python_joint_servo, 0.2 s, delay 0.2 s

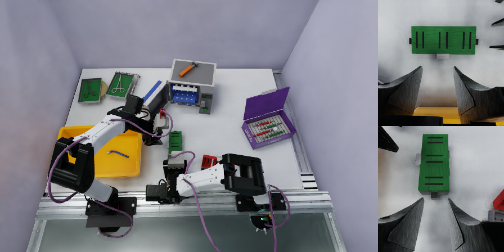R joints 88 113 69 -41 70 85, 157 43 67, 94 0 -35, 0 -100 0, 38. L joints -19 88 55 -35 46 61, 266 105 98, 1 -77 -64, -100 -1 -1, 52. Camera -168 7 956, 49 -2 -87, -3 -100 1
right.servo_j([1.532, 1.975, 1.204, -0.720, 1.222, 1.490])
right.gripper.move(0.038)
left.servo_j([-0.335, 1.527, 0.967, -0.605, 0.797, 1.056])
left.gripper.move(0.052)

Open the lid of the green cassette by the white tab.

right.servo_j([1.522, 1.991, 1.192, -0.640, 1.214, 1.459])
left.servo_j([-0.349, 1.526, 0.935, -0.526, 0.780, 1.030])
